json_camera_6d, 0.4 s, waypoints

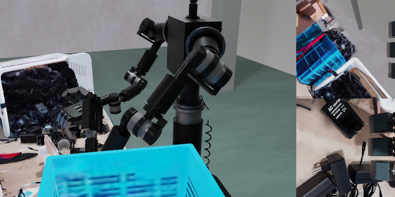R -365 197 1725, -2 88 48, 100 -3 8, 38, tips -111 -64 132, -105 -107 132, -81 -126 132, -58 -145 125. L -312 70 1435, -87 19 46, -31 -93 -20, 80, tips -112 53 139, -133 143 138, -108 163 138, -83 182 130. Base. Camera 887, 0 -94 -34
{"right": {"position": [-0.365, 0.197, 1.725], "rotation": [-0.085, -0.476, 0.875, 0.996, -0.027, 0.082], "gripper": 0.038, "thumb": [-0.111, -0.064, 0.132], "index": [-0.105, -0.107, 0.132], "middle": [-0.081, -0.126, 0.132], "ring": [-0.058, -0.145, 0.125]}, "left": {"position": [-0.312, 0.070, 1.435], "rotation": [-0.395, 0.313, -0.864, -0.308, -0.931, -0.196], "gripper": 0.080, "thumb": [-0.112, 0.053, 0.139], "index": [-0.133, 0.143, 0.138], "middle": [-0.108, 0.163, 0.138], "ring": [-0.083, 0.182, 0.130]}, "base": [0.000, 0.000, 0.000]}

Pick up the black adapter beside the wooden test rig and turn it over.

{"right": {"position": [-0.369, 0.201, 1.729], "rotation": [-0.080, -0.493, 0.866, 0.997, -0.018, 0.081], "gripper": 0.037, "thumb": [-0.111, -0.064, 0.132], "index": [-0.104, -0.107, 0.132], "middle": [-0.081, -0.125, 0.132], "ring": [-0.058, -0.145, 0.125]}, "left": {"position": [-0.308, 0.069, 1.438], "rotation": [-0.395, 0.310, -0.865, -0.309, -0.931, -0.193], "gripper": 0.079, "thumb": [-0.112, 0.053, 0.139], "index": [-0.133, 0.143, 0.138], "middle": [-0.108, 0.163, 0.138], "ring": [-0.083, 0.181, 0.130]}, "base": [-0.001, -0.001, 0.001]}
